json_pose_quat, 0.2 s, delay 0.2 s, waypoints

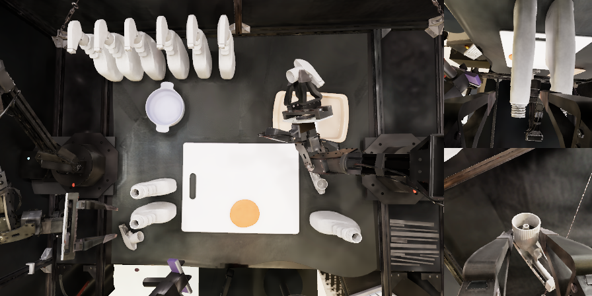R 215 -148 217, 92 28 27, -15 -38 91, 30. L -143 302 184, -1 -85 -53, 100 4 -7, 57. Camera 2 -16 856, 7 7 -100, 1 -100 -7
{"right": {"position": [0.215, -0.148, 0.217], "rotation": [0.365, 0.433, 0.421, 0.709], "gripper": 0.030}, "left": {"position": [-0.143, 0.302, 0.184], "rotation": [0.328, 0.594, 0.641, -0.358], "gripper": 0.057}}

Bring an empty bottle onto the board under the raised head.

{"right": {"position": [0.205, -0.142, 0.222], "rotation": [0.375, 0.402, 0.444, 0.708], "gripper": 0.000}, "left": {"position": [-0.139, 0.304, 0.167], "rotation": [0.346, 0.608, 0.617, -0.360], "gripper": 0.058}}
